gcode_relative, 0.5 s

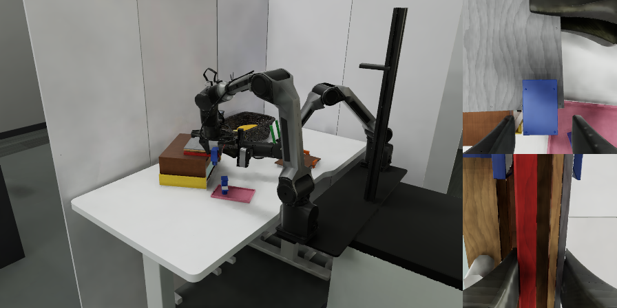R 416 129 123, 86 50 1, -1 -1 100, 26. L 374 209 142, 17 -33 -93, -88 -47 0, 37. Camera -441 1112 636, 59 -71 -38, -77 -64 1

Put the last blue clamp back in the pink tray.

T1 G91 G1 X0.0 Y0.0 Z0.0 A0.0 B0.0 C0.0 S0.0
T2 G91 G1 X-0.4 Y0.1 Z-9.2 A0.0 B0.0 C0.0 S38.2
